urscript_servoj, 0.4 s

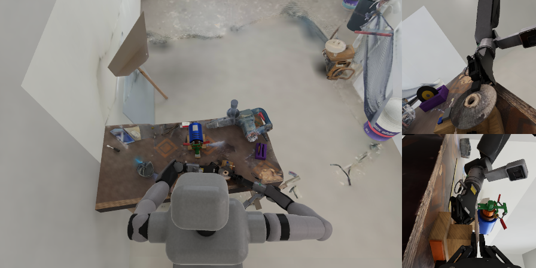R joints 6 53 -55 -75 -71 -26 -55, 338 -134 76, 44 90 0, -1 1 100, 4. L joints -26 12 45 -46 6 -51 -46, 385 -88 37, 0 -98 -21, -83 11 -54, 0. Camera -120 -3 1292, 52 3 -85, 1 -100 -3
servoj([0.0982, 0.9336, -0.9518, -1.3082, -1.2461, -0.4536, -0.9631]) # right
rq_move(240) # right
servoj([-0.4488, 0.2167, 0.7867, -0.8078, 0.1134, -0.8932, -0.8047]) # left
rq_move(255) # left

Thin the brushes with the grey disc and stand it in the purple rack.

servoj([0.0830, 0.9811, -0.9420, -1.3803, -1.2108, -0.4491, -0.9300]) # right
rq_move(255) # right
servoj([-0.4358, 0.2471, 0.7818, -0.8743, 0.0885, -0.8504, -0.8348]) # left
